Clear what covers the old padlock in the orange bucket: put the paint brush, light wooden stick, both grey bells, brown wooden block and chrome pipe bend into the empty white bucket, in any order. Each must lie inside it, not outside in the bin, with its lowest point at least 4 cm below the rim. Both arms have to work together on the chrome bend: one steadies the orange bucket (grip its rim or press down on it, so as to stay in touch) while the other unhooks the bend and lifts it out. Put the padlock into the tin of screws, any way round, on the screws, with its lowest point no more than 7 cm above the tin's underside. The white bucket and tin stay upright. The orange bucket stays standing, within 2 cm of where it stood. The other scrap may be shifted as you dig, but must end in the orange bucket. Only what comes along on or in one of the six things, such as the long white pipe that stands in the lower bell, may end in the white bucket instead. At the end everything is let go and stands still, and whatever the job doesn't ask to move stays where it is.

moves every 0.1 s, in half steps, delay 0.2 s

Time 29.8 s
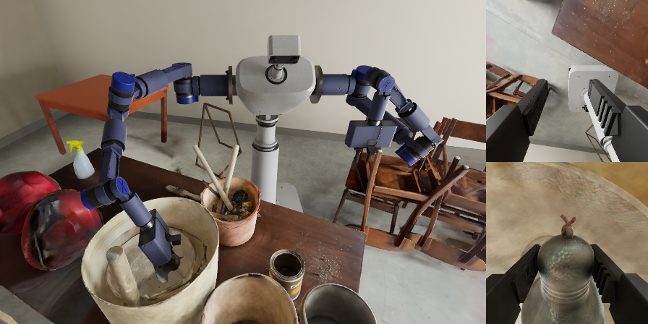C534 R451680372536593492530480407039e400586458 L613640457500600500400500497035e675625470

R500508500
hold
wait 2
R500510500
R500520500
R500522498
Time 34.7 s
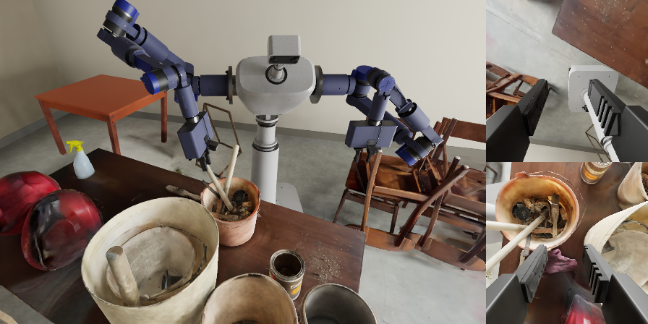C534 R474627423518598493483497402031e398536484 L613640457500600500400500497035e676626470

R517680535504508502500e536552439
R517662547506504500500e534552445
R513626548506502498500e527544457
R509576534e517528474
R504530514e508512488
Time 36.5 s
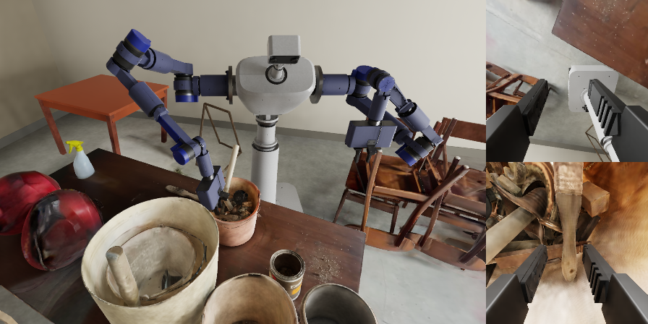C534 R480682433517598497479500402031e408554465 L613640457500600500400500497035e675626470

R502522500
R504520498
R504520498
R504522500
R502514500
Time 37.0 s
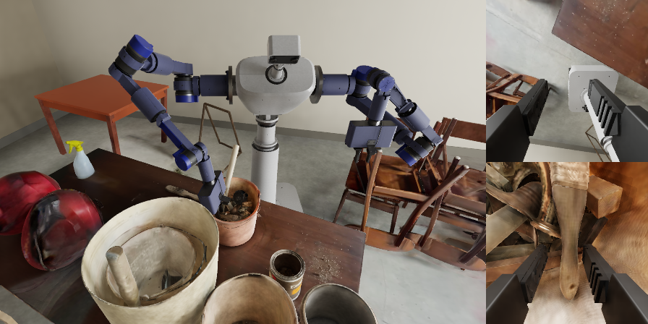C534 R480688433517598497480500402031e410557463 L613640457500600500400500497035e675625469

R500504500
R500504502
R500504502
R500504500502500500469
R500504500502500500469
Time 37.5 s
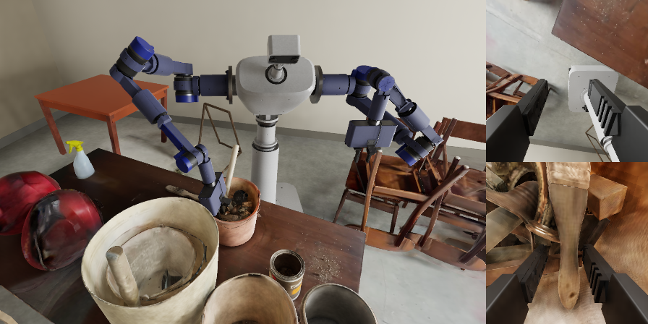C534 R481689433517598496479500402031e410558462 L613640457500600500400500498035e675625469

R494504498500498500481
R498502500500498500483
R500502502500500500483
R500502502500500500483
R500486500
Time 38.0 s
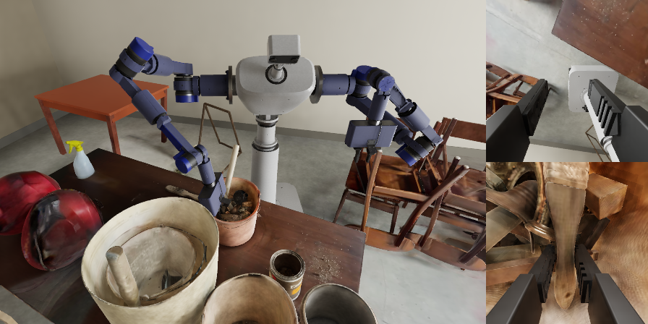C534 R481689433518598497479501402017e410558462 L613640457500600500400500497035e675625469

R502472500
R502456500
R502446502
R502420502
R502398502
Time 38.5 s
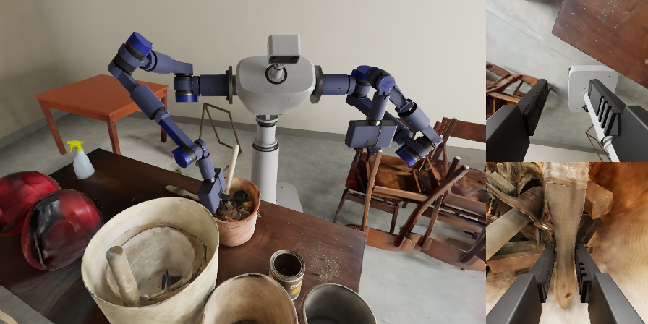C534 R480683433517598497479500402017e408554465 L613640457500600500400500497035e675625469

R502390500
R500390500
R488400484500506504490
R477410465500514508490
R462424445500522514490
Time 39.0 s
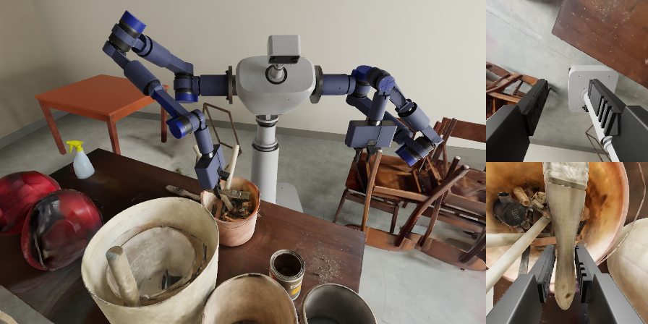C534 R480657433516599497479501402017e404542474 L613640457500600500400500497035e675625469

R450434432499528518490
R444440426499530520490
R444440426499532520490
R444440426501532520490
R446442426501530518490
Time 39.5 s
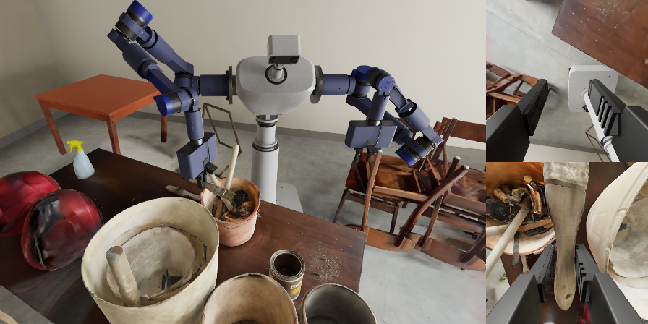C534 R468638417501600495457496410017e410535478 L613640457500600500400500497035e675625469

R446442426499530518490
R444442428501530520490
R469468459502518512490
R496494490
hold
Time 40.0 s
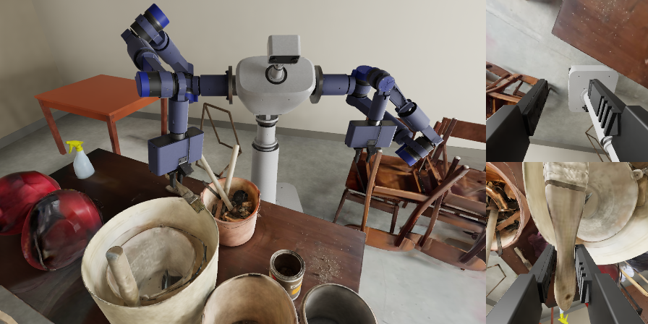C534 R454622400484599497437488424017e421536474 L613640457500600500400500497035e675625469

hold
hold
R494516492500502502490e502508492
R479554469500510504490e507534470
R460606447502518508490e514568446
R442650436502522512490e520600429
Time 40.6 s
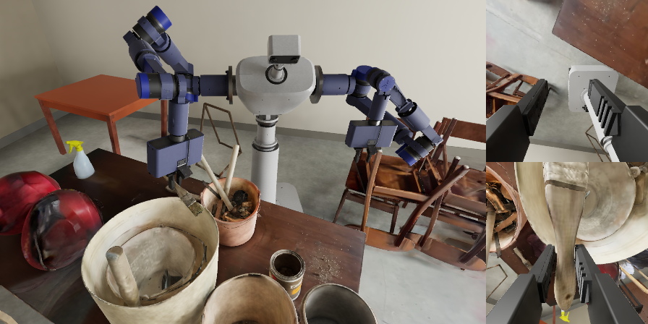C534 R453624397482598498434486426017e423540471 L613640457500600500400500497035e676625470

R428680438502524516490e522624427
R422694448501522518490e524638431
R423692466501520520490e524642445
R433672482501516520490e521632459
R448636492500510516490e517606475
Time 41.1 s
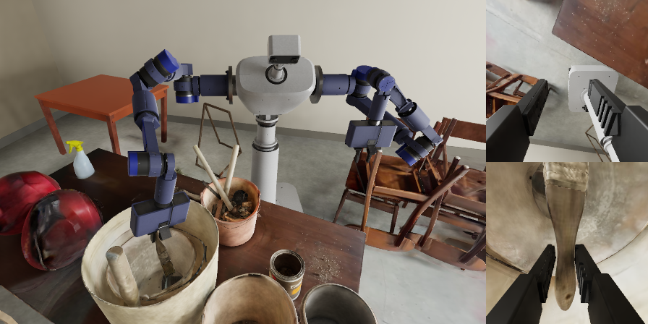C534 R436665381470595503422477441017e428565455 L613640457500600500400500497035e676625470

R470582499500506508490e510562488
R488532502e504524496
R498506500
hold
hold
